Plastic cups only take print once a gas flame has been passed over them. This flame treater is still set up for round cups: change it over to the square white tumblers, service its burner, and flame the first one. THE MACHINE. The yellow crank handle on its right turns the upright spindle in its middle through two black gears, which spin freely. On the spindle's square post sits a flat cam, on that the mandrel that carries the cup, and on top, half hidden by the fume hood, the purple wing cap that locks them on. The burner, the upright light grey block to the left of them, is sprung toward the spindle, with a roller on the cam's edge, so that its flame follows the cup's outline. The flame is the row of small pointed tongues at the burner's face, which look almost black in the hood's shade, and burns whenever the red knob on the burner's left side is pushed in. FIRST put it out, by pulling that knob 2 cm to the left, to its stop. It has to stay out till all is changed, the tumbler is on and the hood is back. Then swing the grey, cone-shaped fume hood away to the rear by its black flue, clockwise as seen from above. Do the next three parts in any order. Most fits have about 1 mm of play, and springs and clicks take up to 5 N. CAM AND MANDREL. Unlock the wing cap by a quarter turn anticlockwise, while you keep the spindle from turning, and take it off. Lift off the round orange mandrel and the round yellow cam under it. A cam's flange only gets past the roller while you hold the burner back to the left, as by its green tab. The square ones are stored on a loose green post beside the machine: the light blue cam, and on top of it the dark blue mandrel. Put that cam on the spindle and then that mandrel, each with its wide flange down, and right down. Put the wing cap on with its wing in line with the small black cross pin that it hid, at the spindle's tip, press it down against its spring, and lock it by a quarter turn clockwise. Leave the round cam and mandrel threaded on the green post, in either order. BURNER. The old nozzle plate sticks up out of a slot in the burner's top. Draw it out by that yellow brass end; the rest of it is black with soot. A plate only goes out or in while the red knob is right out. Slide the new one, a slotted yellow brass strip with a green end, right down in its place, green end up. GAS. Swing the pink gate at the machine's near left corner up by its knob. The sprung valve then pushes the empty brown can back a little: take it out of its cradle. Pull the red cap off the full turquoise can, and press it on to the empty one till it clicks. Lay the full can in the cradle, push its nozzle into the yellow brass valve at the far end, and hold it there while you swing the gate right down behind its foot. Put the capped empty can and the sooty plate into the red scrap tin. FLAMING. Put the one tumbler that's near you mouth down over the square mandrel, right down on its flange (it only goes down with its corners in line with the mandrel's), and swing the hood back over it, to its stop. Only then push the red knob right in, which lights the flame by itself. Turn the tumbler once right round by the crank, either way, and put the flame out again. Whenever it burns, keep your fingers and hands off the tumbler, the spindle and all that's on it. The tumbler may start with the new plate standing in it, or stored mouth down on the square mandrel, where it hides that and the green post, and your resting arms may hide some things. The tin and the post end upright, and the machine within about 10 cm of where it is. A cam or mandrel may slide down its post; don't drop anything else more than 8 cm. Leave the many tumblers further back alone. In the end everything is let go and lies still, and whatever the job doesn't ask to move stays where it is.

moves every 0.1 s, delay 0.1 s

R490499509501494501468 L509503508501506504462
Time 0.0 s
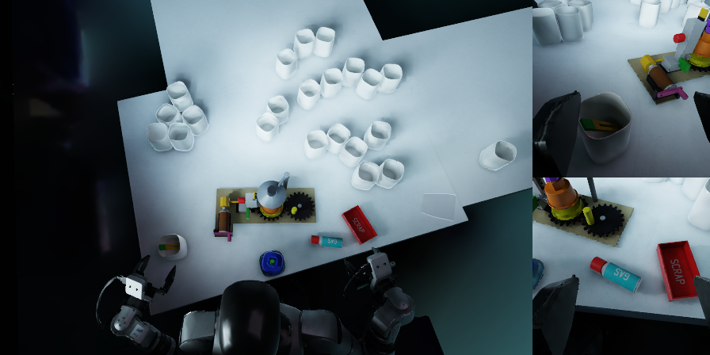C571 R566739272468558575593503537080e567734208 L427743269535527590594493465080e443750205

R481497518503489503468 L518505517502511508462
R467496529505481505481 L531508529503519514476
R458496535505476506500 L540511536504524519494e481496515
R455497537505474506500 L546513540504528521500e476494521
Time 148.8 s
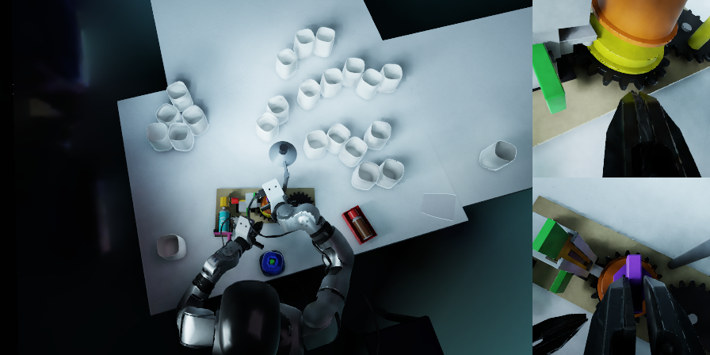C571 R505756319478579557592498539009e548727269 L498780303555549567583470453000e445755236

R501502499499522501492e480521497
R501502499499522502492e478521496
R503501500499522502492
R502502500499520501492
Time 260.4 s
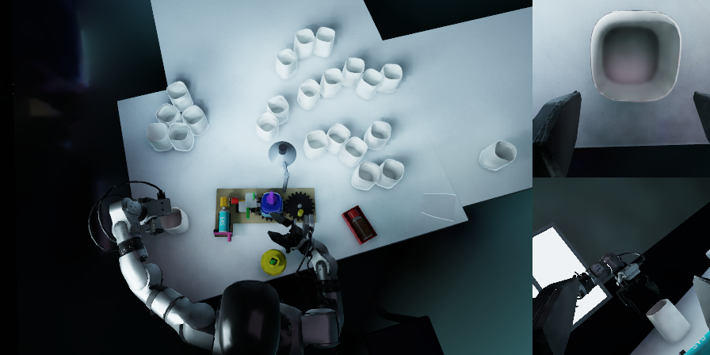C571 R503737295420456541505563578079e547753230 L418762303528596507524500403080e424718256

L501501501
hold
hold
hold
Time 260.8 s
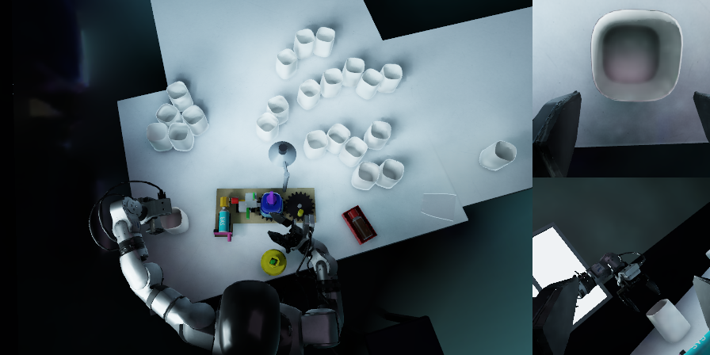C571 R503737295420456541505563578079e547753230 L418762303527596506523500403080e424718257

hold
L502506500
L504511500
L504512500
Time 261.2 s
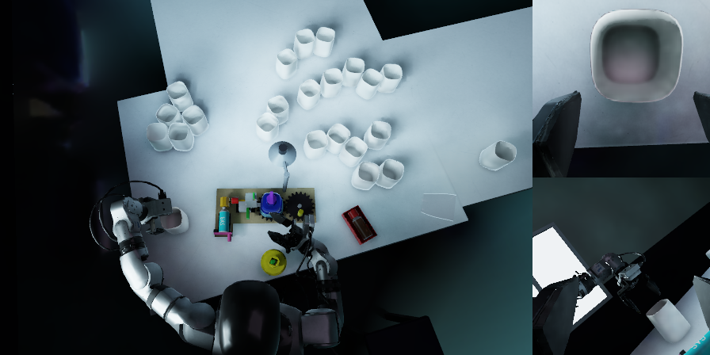C571 R503737295420456541505563578079e547753230 L418764303526596506523500403080e424718257

L506512501
L506513502
L506512501
L507510501
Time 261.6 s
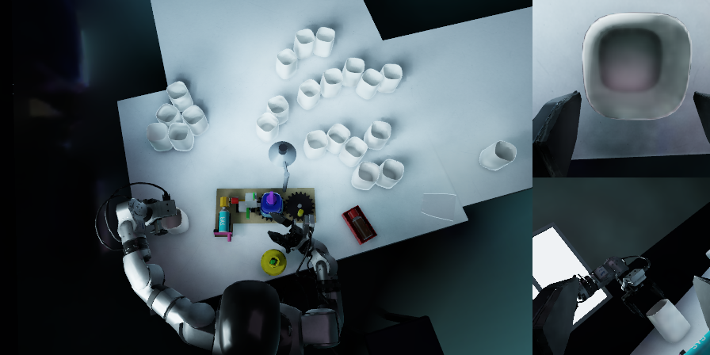C571 R503737295420456541505563578079e547753230 L420768304526596506522500402080e425720257

L508510501
L509508502e499498499
L509507502e499497500
L509507501
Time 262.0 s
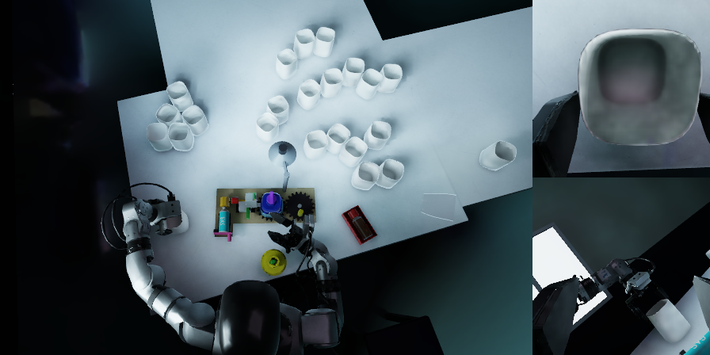C571 R503737295420456541505563578079e547753230 L422771304526596506522500402080e425721256

L510508501
L506505501
L504503500500500499460
L502501500501500499460
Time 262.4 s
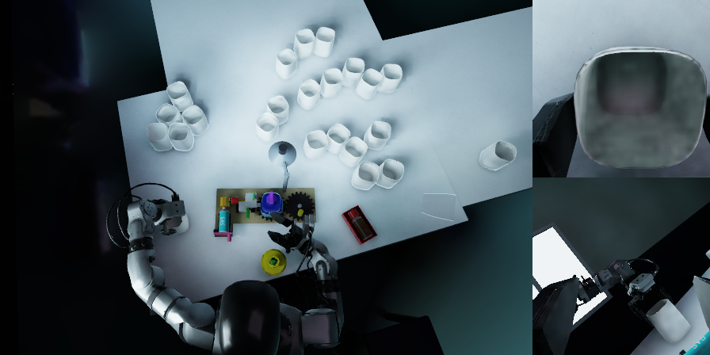C571 R503737295420456541505563578079e547753230 L425773305526596506522500402071e425721256

L501501500500500499460
L502500500500500499460
L501501500500499499460
L501493500
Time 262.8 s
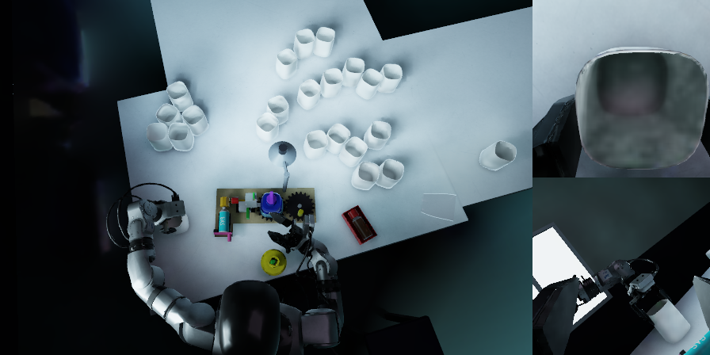C571 R503737295420456541505563578079e547753230 L425773305526596506522500402071e425721256

L501484500
L500477500
L500474501
L501482501
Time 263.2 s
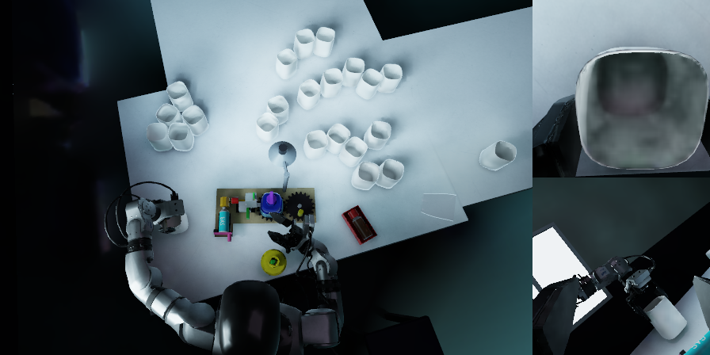C571 R503737295420456541505563578079e547753230 L425768304526596506522500402071e424719256

L500491501e498491499
L500495501
L499497501
hold
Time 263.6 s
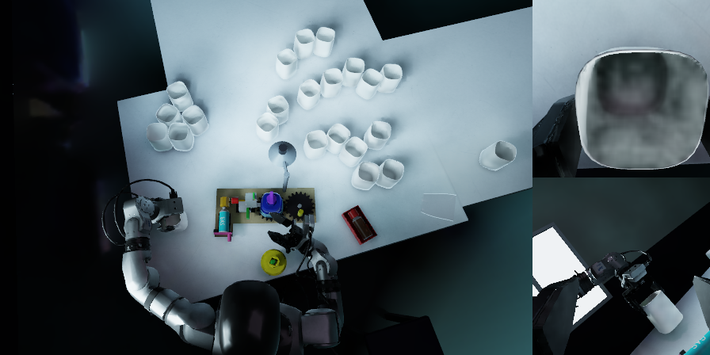C571 R503737295420456541505563578079e547753230 L425765304527596506522500402071e423717255

L499498501
L499498501
L499498501
L499498501
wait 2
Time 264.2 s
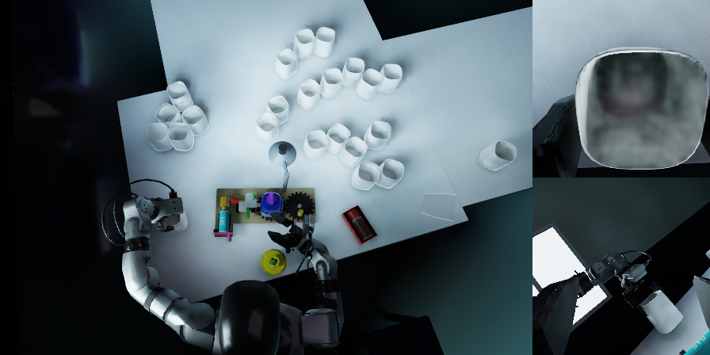C571 R503737295420456541505563578079e547753230 L425765305527596506522500403071e423717255

hold
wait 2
L508491499502499492490
L517481499504497484490
L529470499505496474490
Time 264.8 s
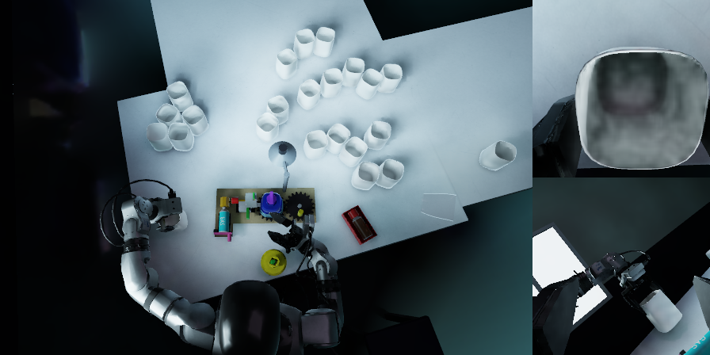C571 R503737295420456541505563578079e547753230 L426763304531595508524501403071e422716254

L538464499506495468490
L542464499504494464490
L544466498501494463490
L544469498497495463490
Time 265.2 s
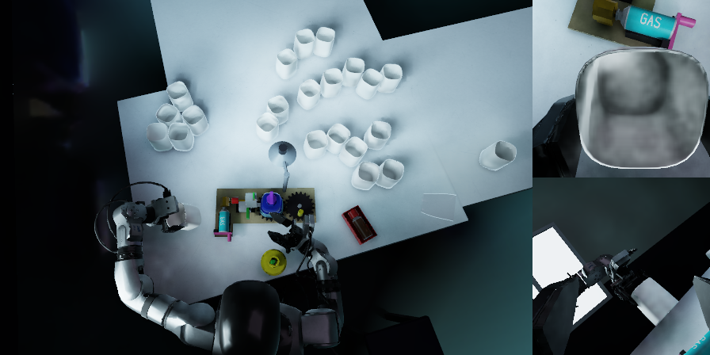C571 R503737295420456541505563578079e547753230 L437753304562577516530496405071e420716250

L543472497494495463490
L542476496491496463490
L542479495490496464490
L541479495489496464490
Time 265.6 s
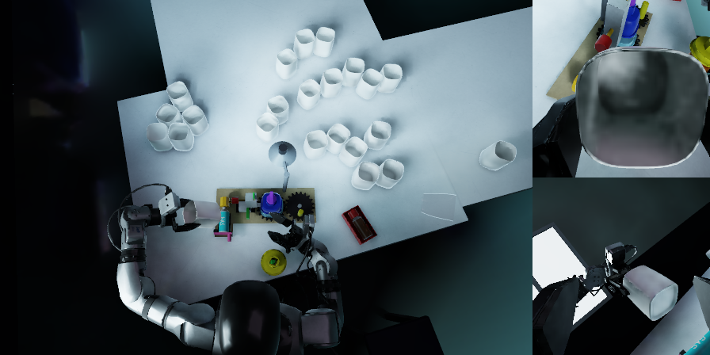C571 R503737295420456541505563578079e547753230 L454744303589541518530473409071e420720249

L541478495489497464490
L540478495489497464490
L539479495489497465490
L538479494489497465490
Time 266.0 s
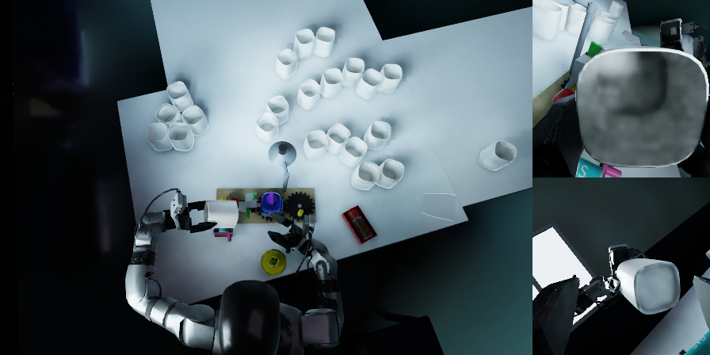C571 R503737295420456541505563578079e547753230 L468739302598503520519451415071e422728247

L539478494489498464490
L533479495490498468490
L528481496492498472490
L516487497496498483490
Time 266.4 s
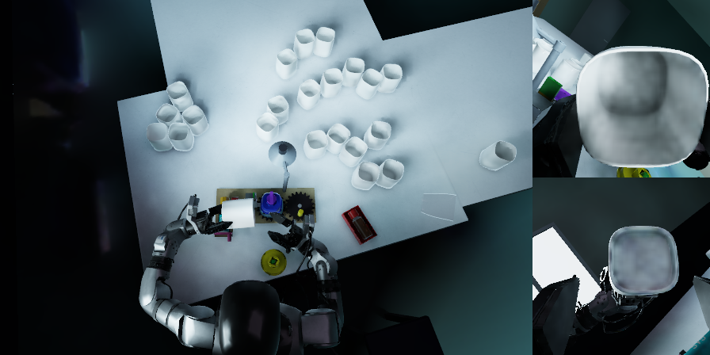C571 R503737295420456541505563578079e547753230 L480734301592469525500437423071e426737245

L507491498499499492490
L501495498
L501497497
L501497497
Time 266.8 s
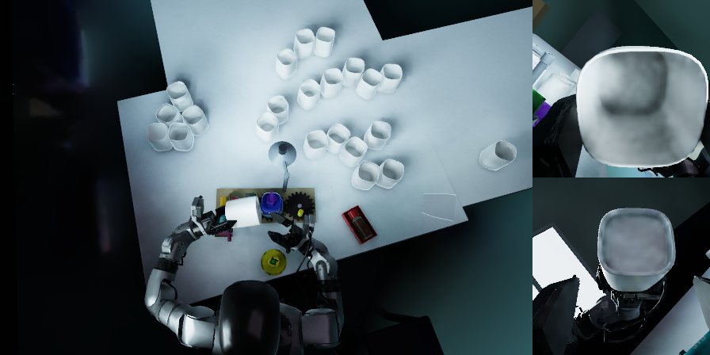C571 R503737295420456541505563578079e547753230 L481732301589464527497436423071e428740245

L502497497
L501498498
hold
hold
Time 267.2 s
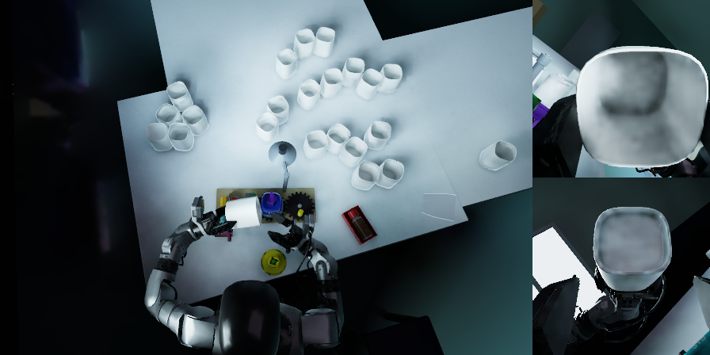C571 R503737295420456541505563578079e547753231 L482732300589463527496436423071e428740244

hold
R495497503
R491494506500500501500
R488492508
R488492507499500501500
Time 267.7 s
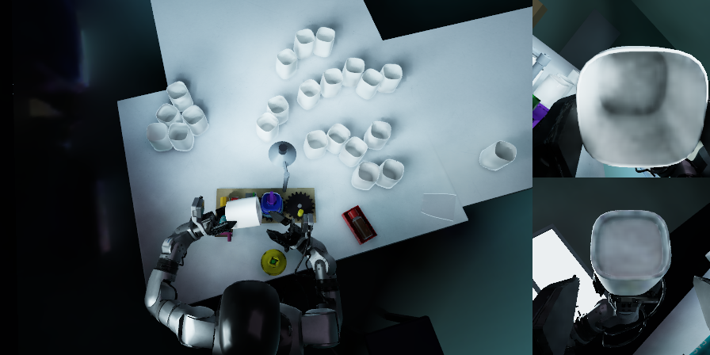C571 R502735296421455542506563578079e546753231 L482732300589463526496436423071e428740244

R488493506
R488493505
R489493504
R490494504
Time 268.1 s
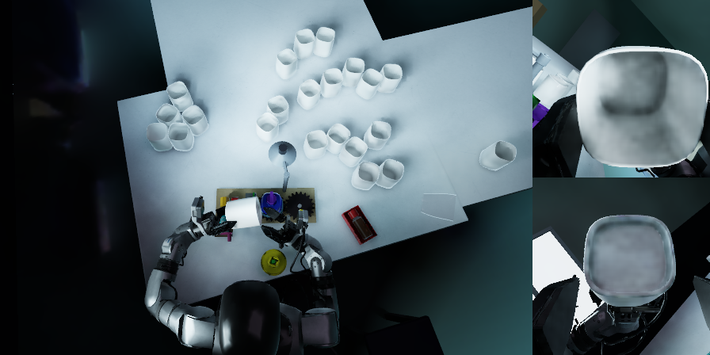C571 R498734298421456543506564577079e544754233 L482732300589463526496436423071e428740244

R491494503
R491494503
R491495503
R491495503
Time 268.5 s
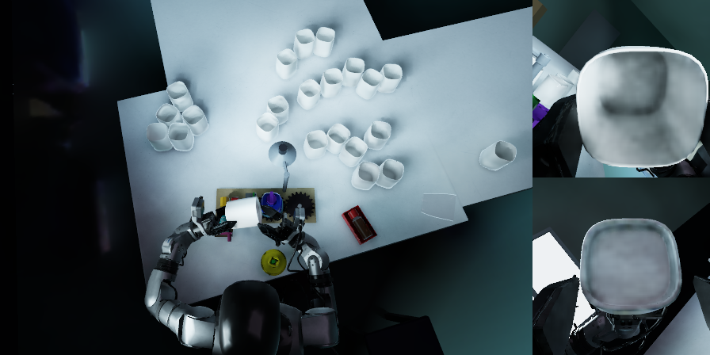C571 R495732300421456543506564577079e543754235 L482732300589463526496436423071e428740244

R492496502
R493497502
R494497502
R494497502
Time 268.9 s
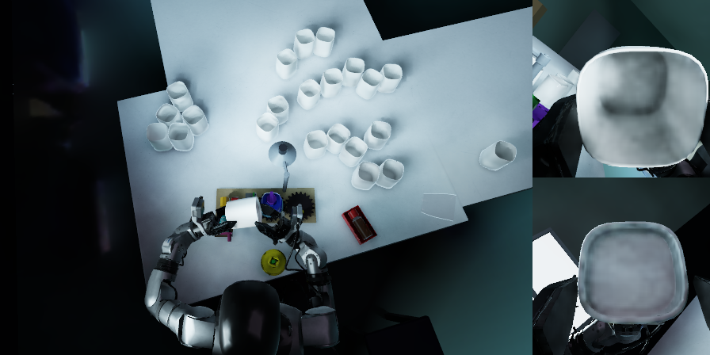C571 R494731301421455543506564577079e542754236 L482732300589463526496436423071e428740244

R493497502
R493497502
R493497502
R493497502
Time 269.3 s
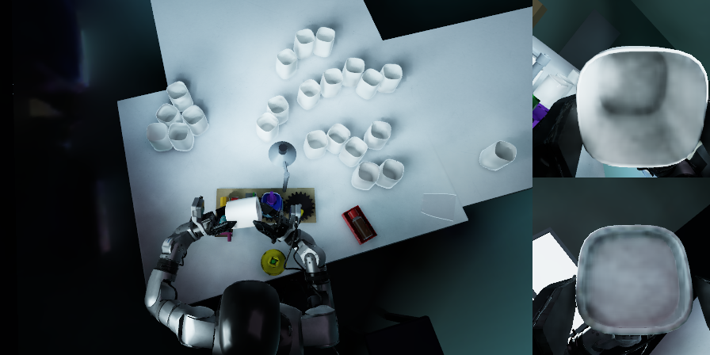C571 R493730301421455543506564577079e541754237 L482732300589463526496436423071e428740244

R492497502
R492497502
R492497502
R494498502
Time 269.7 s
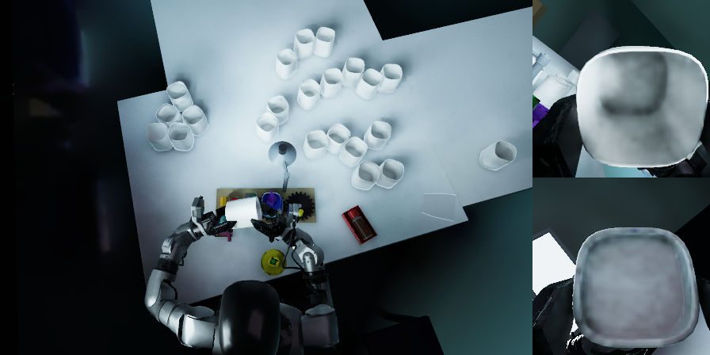C571 R491729302421456543506564577079e540754238 L482732300589463526496436423071e428740244

R495499501500499500460
R497499500500499500460
R497499500500499500460
R497499500500499500460
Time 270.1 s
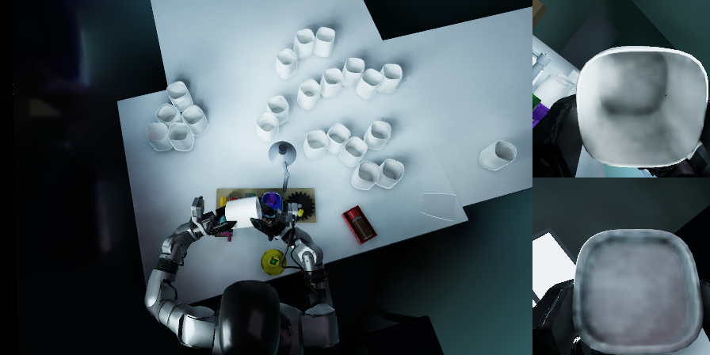C571 R491729302421455543506564577072e540753238 L482732300589463527496436423071e428740244

R497500500500499500460
R497500500
R498500500
hold
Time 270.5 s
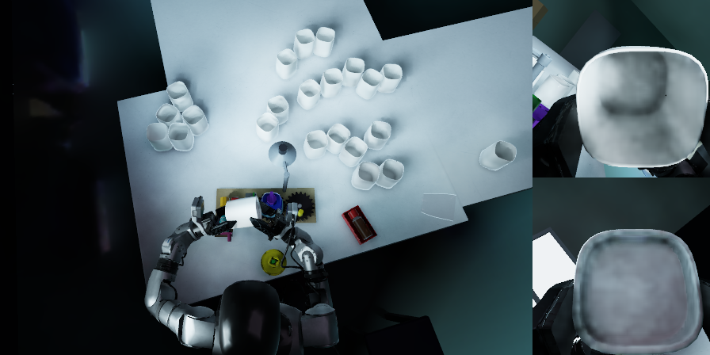C571 R491729302421455542506563577072e540753239 L482732301589463527496436423071e428740244

hold
L501500499500501500514
L501500499500501500511
L501500499500501500509
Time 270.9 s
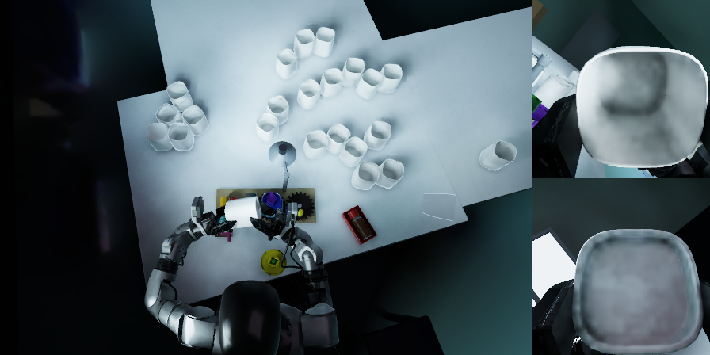C571 R490729302421456542505564577072e540753239 L482731300589462526496436423075e428740244

hold
R502498500
R502498500
R501498500
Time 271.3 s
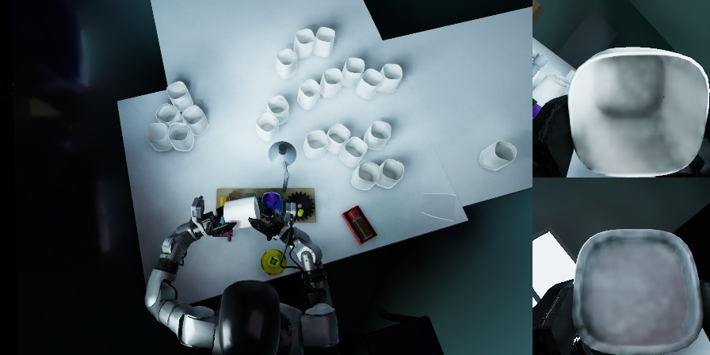C571 R490729302421456542505564577072e540753239 L482731300589462526495436423080e428740244

R501498500
hold
L489503500
L479504499
R512498501500500498490 L471508498501498502500
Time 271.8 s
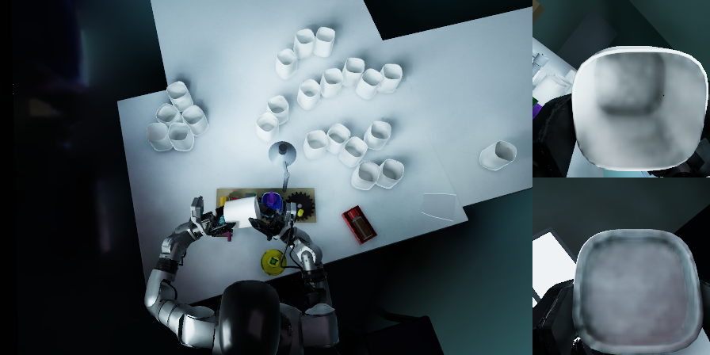C571 R490729302421456542505564577072e541753239 L479732300589462525495436423080e427739244

R524496502500500497490 L469511498502497504500
R529494502502499485490 L482520496506493514460
R527494502502499474490 L494527495510490522460
R521495502503498467490 L507530492514488528460
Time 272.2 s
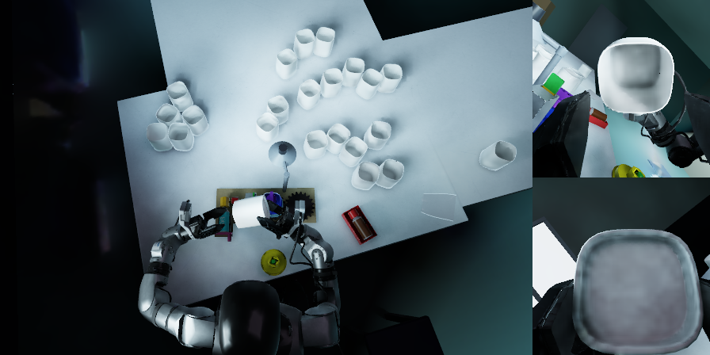C571 R498728303414469540516559579072e549749242 L472739298592475530509439421047e424737240

R517496502502499466490 L513529492516488530460
R516499504502499466490 L516529493516488532466
R516500506502499466490 L517529494516488532484
R514503511503499466490 L519531496517490532500e501506486
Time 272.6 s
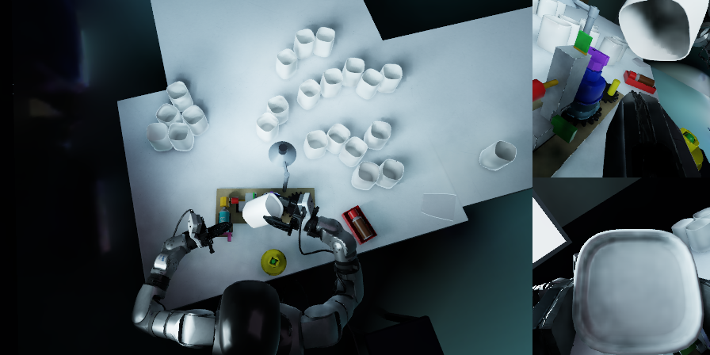C571 R503727304407502536533545583072e560740249 L477750296591501540537458417000e422737234

R512505515503499466490 L521534496517491532500e505510491
R509511521503498466490 L525537502517493533500
R509513526503498467490 L530540505516495534500
R507516528503498471490 L534541508513500531500
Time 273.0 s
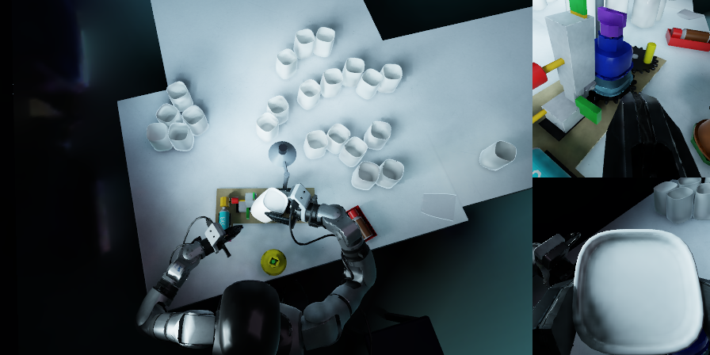C571 R504726308413537532541521589072e564725259 L485761297581526553556492418000e424739233

R507516529503499474490 L533540510510503528500
R506515527503500479490 L526536509506503522500
R506513525504500482490 L518535507504502518500
R504514518503501489490 L513531506502501510500
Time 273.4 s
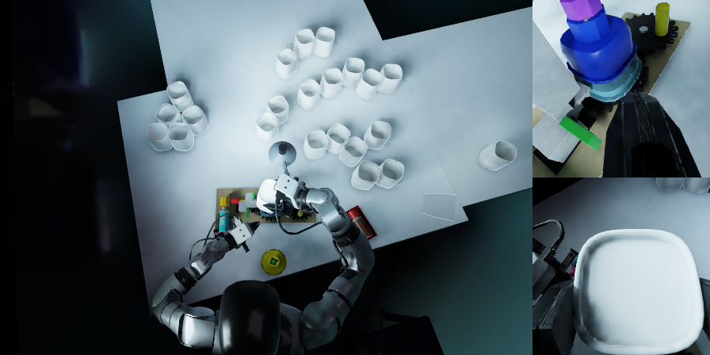C571 R503731315425560529539504592072e560715267 L497771301572542555553518417000e431745242

R504514513502503494490 L511528507501500506500
R504507509502503498490 L506518504
R506500508502503500490 L502508501
R507497508502504500490 L500503499
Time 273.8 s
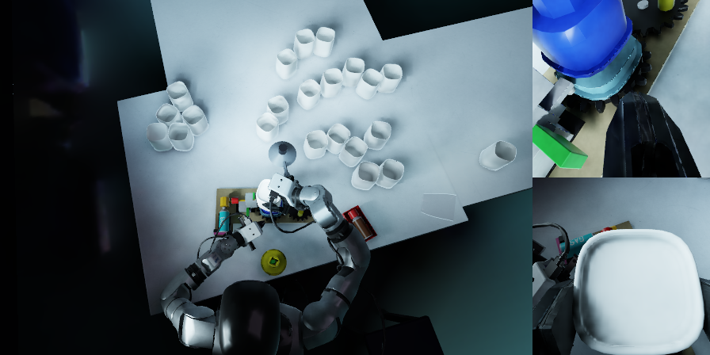C571 R502737317430566528537500593072e557714269 L500780303569547555551522417000e436747245

R506496508502504501490
R506496508502504501490
R506496507501503501490 L502500499
R505495506501503501490
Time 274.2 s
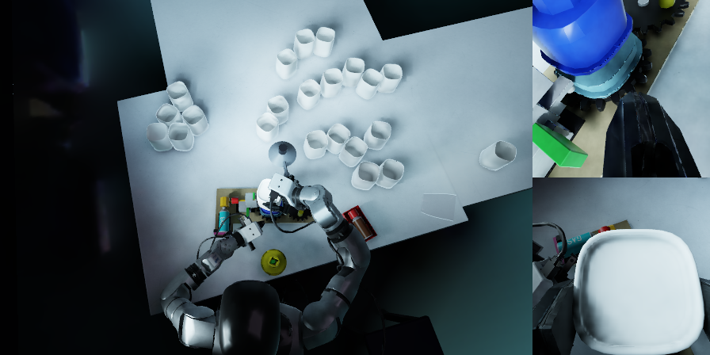C571 R503737318430566529538500592072e557715269 L500780303569547555551523417000e436747245

R503496504
R501496503
R501498501
hold
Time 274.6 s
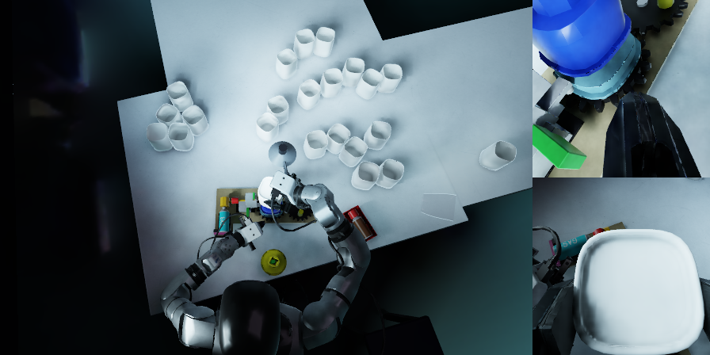C571 R504736319430565530540500592072e558715269 L500780303569547555551523417000e436748245

hold
hold
R500505500 L503504502
R499510501 L506507504499499500500
R499511501 L505507504
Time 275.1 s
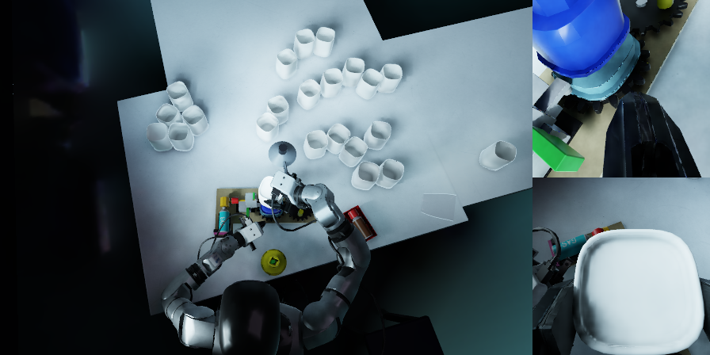C571 R504736319431565531540500592072e558715269 L501780304569547555551522417000e437748245

R499512500 L504507505500498500500
R500514499 L504508505500498500500
R500515499 L505507506500498500500
R499511499 L503505504
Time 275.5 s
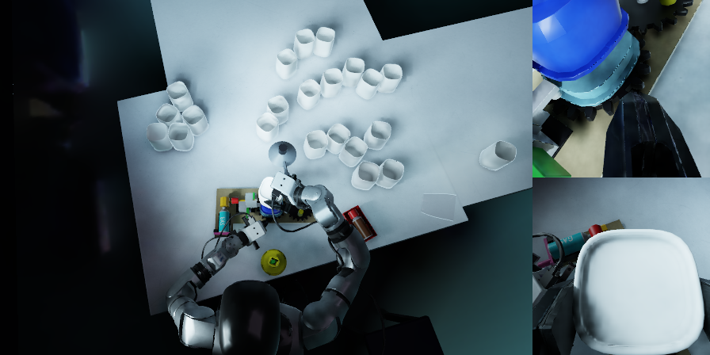C571 R504740319430565531541499591072e558717268 L503783305568547556553521418000e440749246

R499510499 L499503503501498501500
R499511499 L496501502501497501500
R499513499 L495500502501497501500
R499512499 L495500502
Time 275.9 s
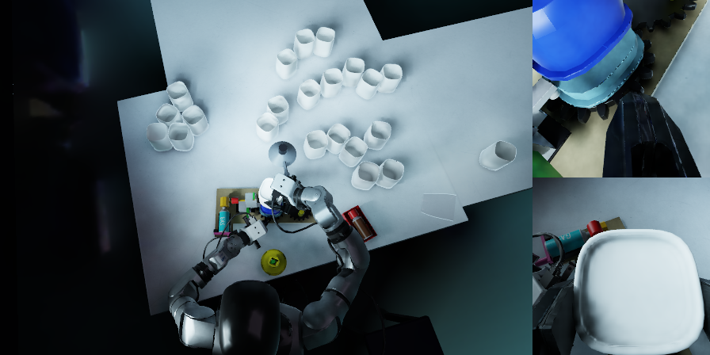C571 R504742320430565531540499591072e558718268 L503784306567547558554522419000e441750246

R499510498 L496499502500498500500
R499510498 L496499503500497500500
R499510498 L496499502500497500500
R498510498 L496499502500497500500
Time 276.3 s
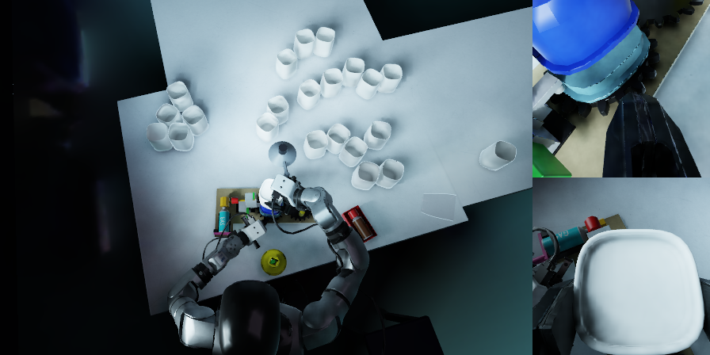C571 R504744320430565532541499591072e558719267 L502784306565547560556522421000e441750246

R498510498 L496499502500497500500
R499510498 L495499503500496500500
R499510499 L495499503500496500500
R499509499 L496500502
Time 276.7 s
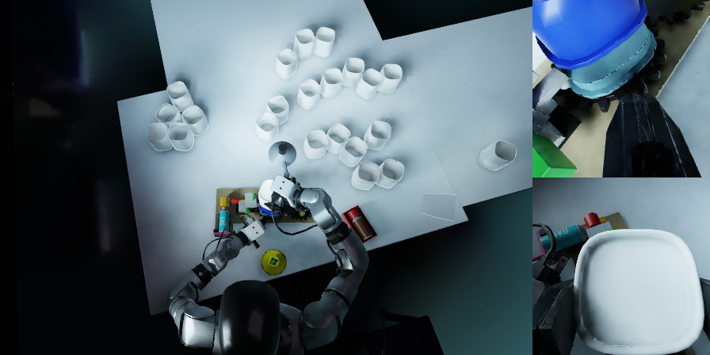C571 R504745320430565532540499591072e558720267 L501784307563547562559523422000e441750245

R499507498 L497500502499497500500
R499506498 L496499503499496500500
R499505498 L495499503499495500500
R499505498 L495499503500496500500
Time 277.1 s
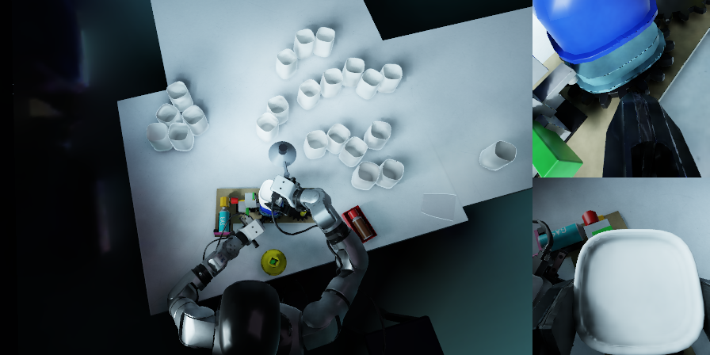C571 R504746320430565532541499591072e558721267 L499784307560547564562523425000e441750245

R499505497 L497499502500497500500
R499504498 L498500501
R499502499
hold
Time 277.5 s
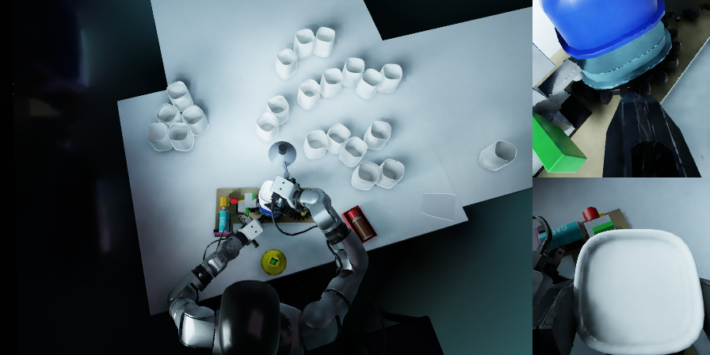C571 R504747319431565531540500592072e558721267 L499784308559547565563523426000e441751244

hold
hold
hold
hold
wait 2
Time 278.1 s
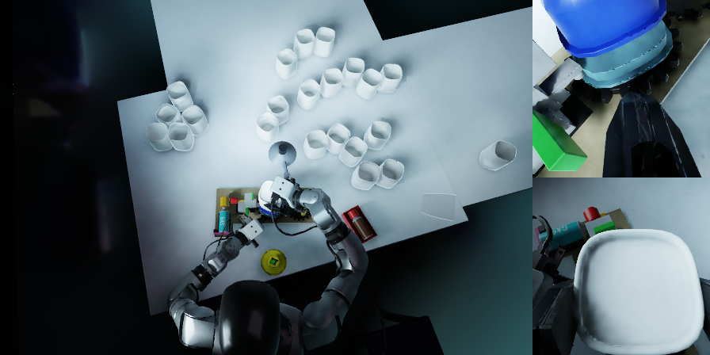C571 R504748319430565531540500592072e558721267 L499784308559547566564523427000e441751244

hold
R500502500
R500503500
R501505500
R501506500
R501506501
R500506501
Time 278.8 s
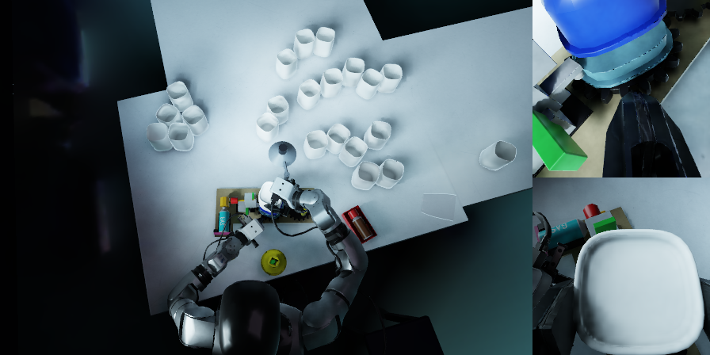C571 R504749319430565530540500592072e558722266 L499784308559547566564523427000e441751244

R501506501
R501506500
R501506500
R500506500
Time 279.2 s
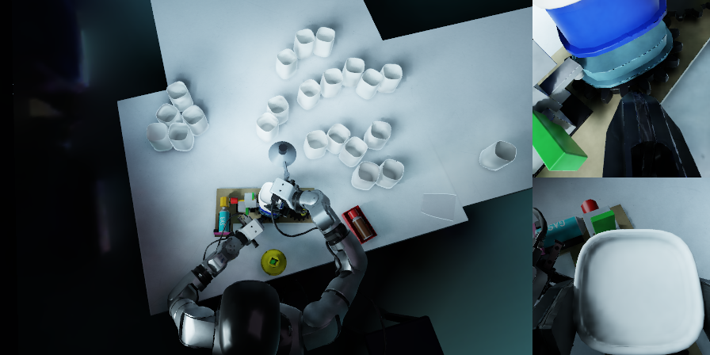C571 R504751319430565531540500592072e557723266 L499784308559547566564523427000e441751244

R501505501
R500505500
R501505500
R500506500
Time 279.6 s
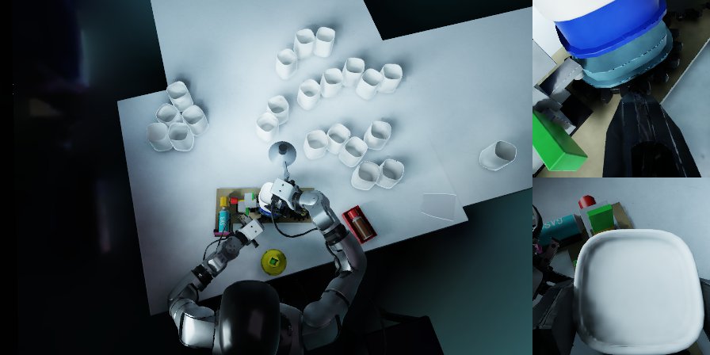C571 R504753319430565531540500592072e557724266 L499784308559547566564523427000e441751244

R500506500
R500506500
R501506500
R501506500
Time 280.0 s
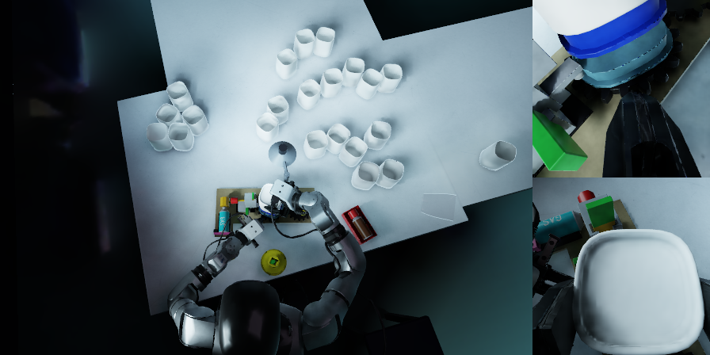C571 R504754319430565531540500592072e557724266 L499784308559547566564523427000e441751244

R500506500
R500504500
R500504500
R501505500
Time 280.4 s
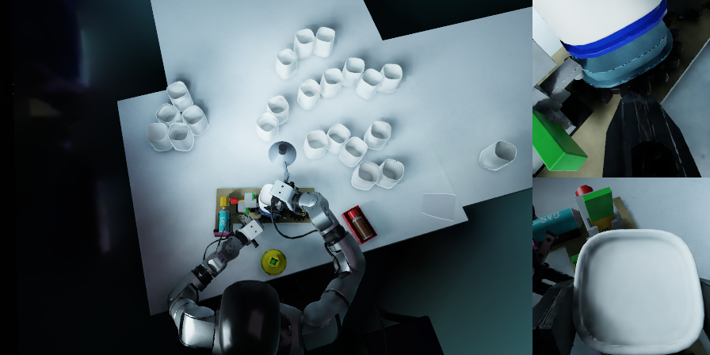C571 R504756319430565531540500592072e557725265 L499784308559547566564523427000e441751244

R501506500
R500506500
R500506500
R500507500
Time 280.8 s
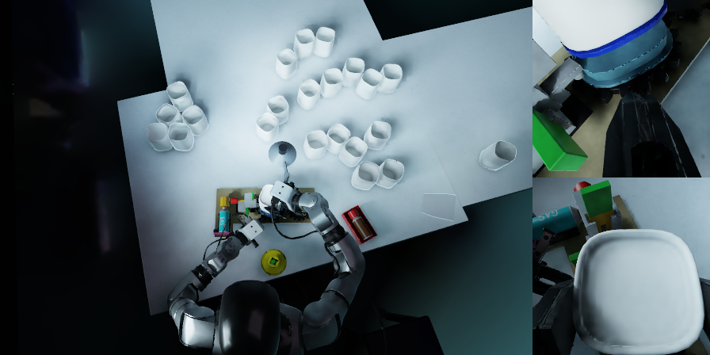C571 R504757319430564531540499592072e557726265 L499784308559547566564523427000e441751244

R500509500
R500500500500500500490
hold
hold
